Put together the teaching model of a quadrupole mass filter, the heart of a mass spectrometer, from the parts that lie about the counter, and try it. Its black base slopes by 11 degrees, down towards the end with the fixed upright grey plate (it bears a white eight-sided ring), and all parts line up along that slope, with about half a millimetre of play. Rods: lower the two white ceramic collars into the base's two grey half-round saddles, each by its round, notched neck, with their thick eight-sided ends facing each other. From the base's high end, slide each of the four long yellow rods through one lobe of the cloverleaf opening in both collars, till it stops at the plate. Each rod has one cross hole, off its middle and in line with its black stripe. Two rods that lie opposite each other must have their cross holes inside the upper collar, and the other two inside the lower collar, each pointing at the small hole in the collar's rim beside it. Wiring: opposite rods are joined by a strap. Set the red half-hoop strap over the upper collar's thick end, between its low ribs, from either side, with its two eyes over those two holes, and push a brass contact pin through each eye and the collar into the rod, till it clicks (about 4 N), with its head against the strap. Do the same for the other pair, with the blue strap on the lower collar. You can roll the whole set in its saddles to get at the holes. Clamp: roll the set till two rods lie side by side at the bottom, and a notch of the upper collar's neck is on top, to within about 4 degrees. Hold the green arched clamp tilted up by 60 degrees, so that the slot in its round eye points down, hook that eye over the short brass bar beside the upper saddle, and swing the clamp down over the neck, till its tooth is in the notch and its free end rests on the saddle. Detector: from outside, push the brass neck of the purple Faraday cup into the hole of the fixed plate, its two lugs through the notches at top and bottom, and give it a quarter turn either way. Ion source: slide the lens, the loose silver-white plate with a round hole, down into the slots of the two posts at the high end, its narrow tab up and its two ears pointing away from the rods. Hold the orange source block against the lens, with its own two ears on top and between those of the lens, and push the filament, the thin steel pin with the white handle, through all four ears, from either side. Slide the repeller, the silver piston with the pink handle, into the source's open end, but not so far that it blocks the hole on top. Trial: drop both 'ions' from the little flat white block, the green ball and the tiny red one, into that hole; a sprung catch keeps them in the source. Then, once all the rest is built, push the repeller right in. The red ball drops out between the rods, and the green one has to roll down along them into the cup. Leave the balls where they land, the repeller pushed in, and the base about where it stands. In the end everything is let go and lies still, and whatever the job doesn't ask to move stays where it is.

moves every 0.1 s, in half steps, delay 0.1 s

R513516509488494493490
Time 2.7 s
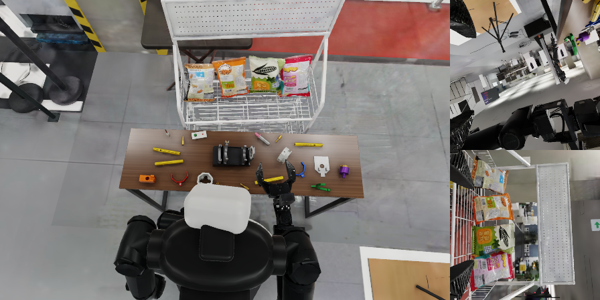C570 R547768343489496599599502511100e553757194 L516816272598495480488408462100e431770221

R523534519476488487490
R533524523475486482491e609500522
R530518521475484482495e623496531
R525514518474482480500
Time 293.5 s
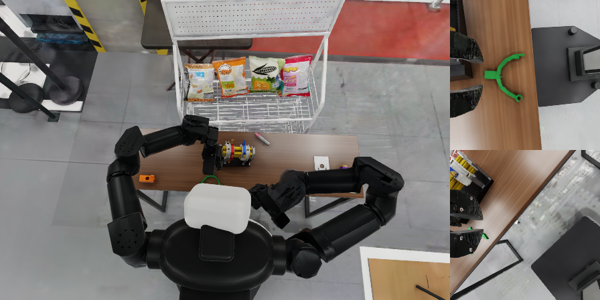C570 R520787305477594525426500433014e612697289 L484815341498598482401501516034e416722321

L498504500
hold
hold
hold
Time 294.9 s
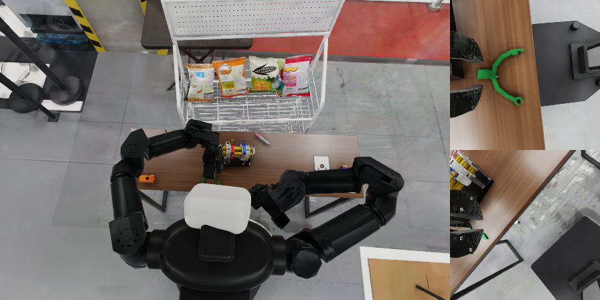C570 R520787305477594525426500433014e612697289 L483824340497599483402500518034e419725320

L500512498
L499514496
L499510496500498500467
L500504498500498500467
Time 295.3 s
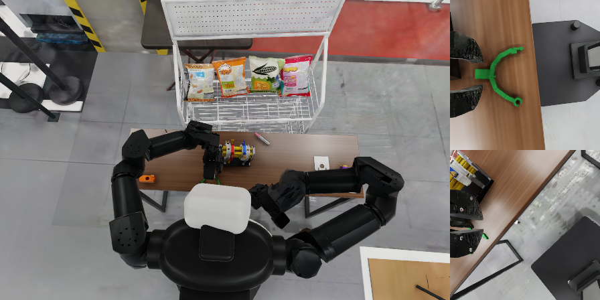C570 R520787305477594525426500433014e612697289 L483826340497599483402500517030e419726320

L500500498500500500475
L498500500500500500486
L498500500500500500486
L498500500500500500486
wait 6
L500470502501502496490
L502442501502504491490
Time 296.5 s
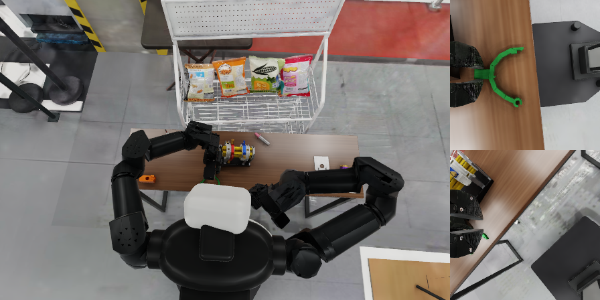C570 R520787305477594525426500433014e612697289 L483826339498599483401500517016e418726320

L510418516507506478490
L517414525508510467490
L517420533509510463490
L519426534509508463490
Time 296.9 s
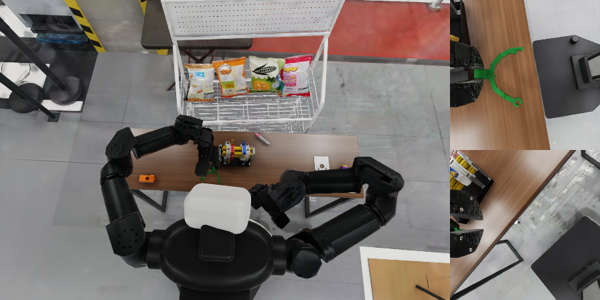C570 R520787305477594525426500433014e612697289 L486811342514598486404517523016e409720319

L519434534510508465490
L519438534512510464490e467498484
L519442534510510465490e473504484
L520444536507508463490
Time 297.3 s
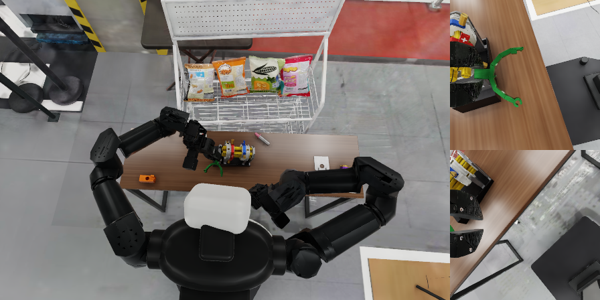C570 R520787305477594525426500433014e612697289 L490798348538592491414539533016e402718316

L520448538509506463490
L518448539509506463490
L520452536508508465490
L521452542508508465490
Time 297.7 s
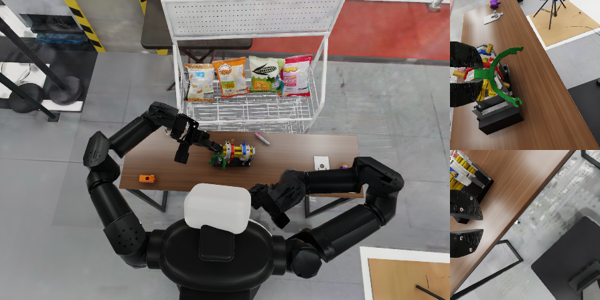C570 R520787305477594525426500433014e612697289 L494788354561579492430559541016e399718314

L525452543509510463490
L525452543509510463490
L528454545508508465490
L531458548508508465490
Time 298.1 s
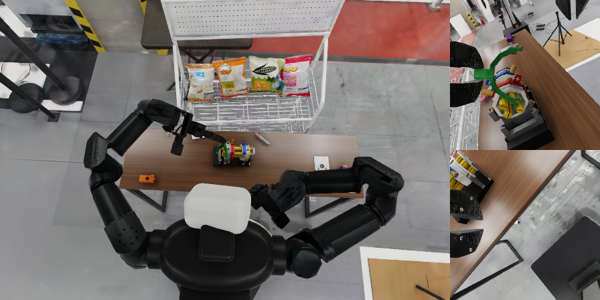C570 R520787305477594525426500433014e612697289 L498778363579560491451572549016e401719315

L532472554508508465490
L530488552507508471490
L522498540505506480490
L516512523504504484490
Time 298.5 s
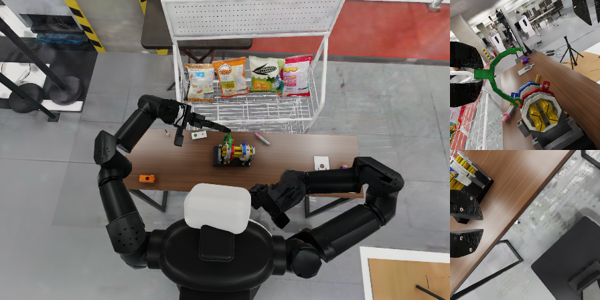C570 R520787305477594525426500433014e612697289 L504773373590541489471578555016e408721318

L507524513503504489490
L503532503500504492490
L505524503500502494490
L505520503500500494490
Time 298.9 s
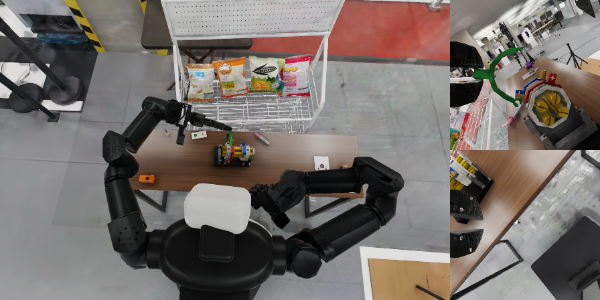C570 R520787305477594525426500433014e612697289 L505777376593534487479579558016e413723319

L504516501500502494490
L504516501
L507514502501502496490
L505512503500502494490
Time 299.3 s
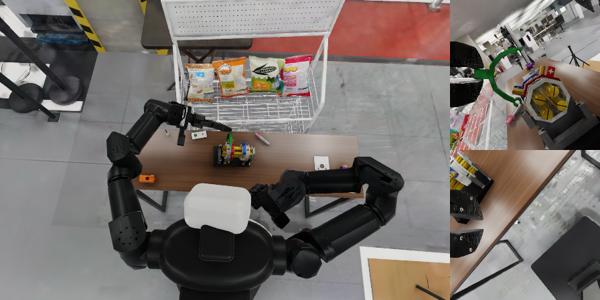C570 R520787305477594525426500433014e612697289 L505780377594531487483579559016e415725319

L504512499
L504506499
L504500499
hold
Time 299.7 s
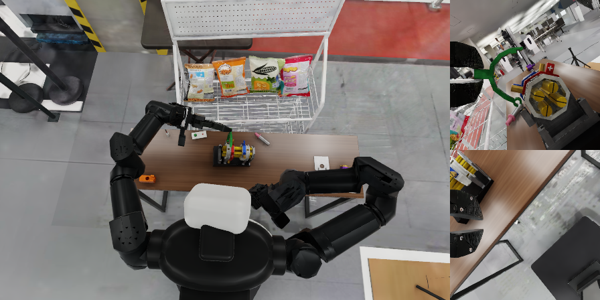C570 R520787305477594525426500433014e612697289 L505781377595529486484579559016e417726320

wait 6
L500504500
L500510500502502500490
L500512500
L500510500
L498508500
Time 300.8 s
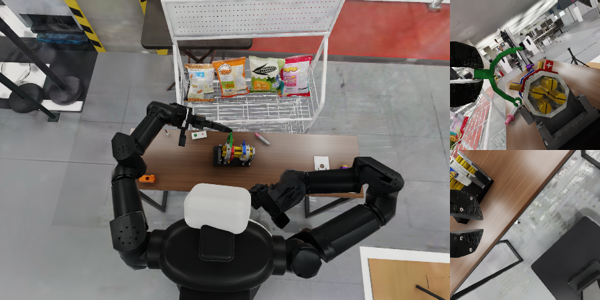C570 R520787305477594525426500433014e612697289 L505783377595528486485579559016e418726320

L498506500
L498506499
L500506498
L500506498
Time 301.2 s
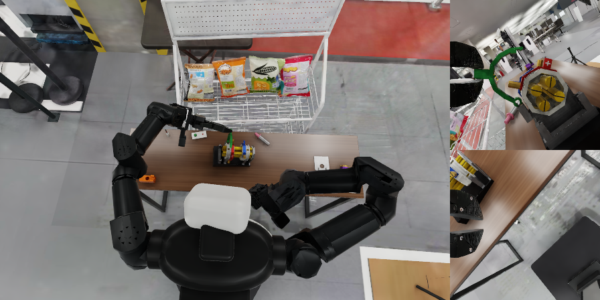C570 R520787305477594525426500433014e612697289 L505784377595528486485579559016e419727320

L498508500
L498510500
L498512499
L496514499
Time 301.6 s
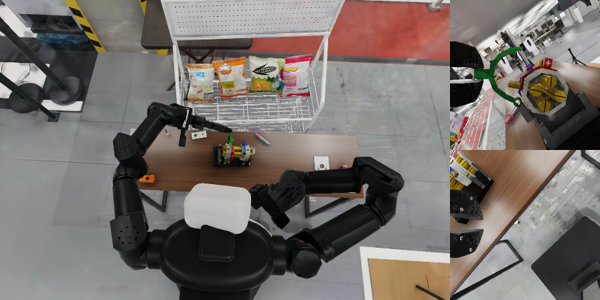C570 R520787305477594525426500433014e612697289 L505784377595527486486579560016e419727320

L500500500500500500490
hold
hold
hold
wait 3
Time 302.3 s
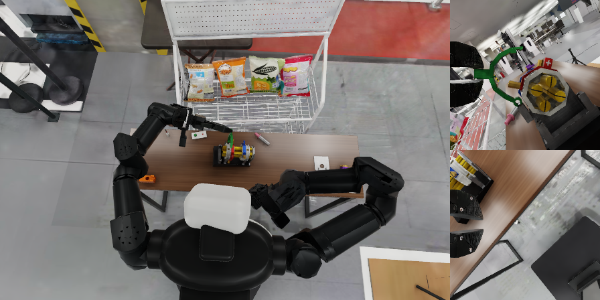C570 R520787305477594525426500433014e612697289 L506784377595527485486579560016e420727320

L496500501
L496498499500500502490
L496498499
hold
L498500500
L498502500
